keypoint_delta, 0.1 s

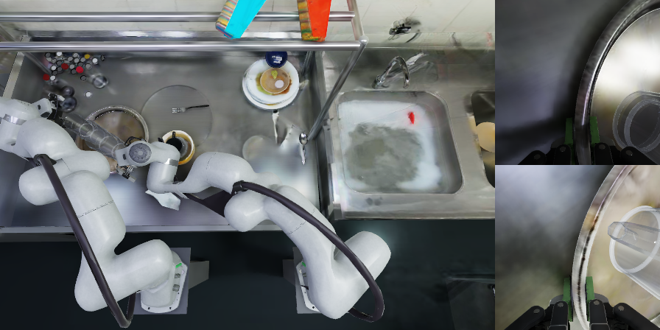R -493 1129 428, -38 87 31, -78 -48 40, 16. L -780 1111 559, 41 89 20, 88 -33 -33, 16. Camera 1140, -1 95 32, 100 1 0

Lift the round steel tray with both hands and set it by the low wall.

R500483499488492506512507494 L502484501487505503515495493
